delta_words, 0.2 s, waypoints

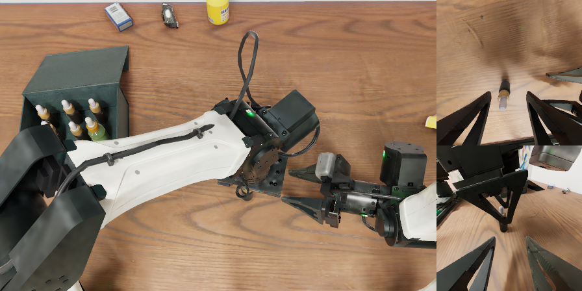R 101 649 233, -92 26 30, 31 2 95, 49. L 31 635 246, 7 98 19, 97 -2 -24, 56. Camera 711, -5 90 44, 100 5 0

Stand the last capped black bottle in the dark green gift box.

R right 0 tipaway 0 open 1 L left 10 down 34 near 9 tipnear 2 tipleft 2 open 1
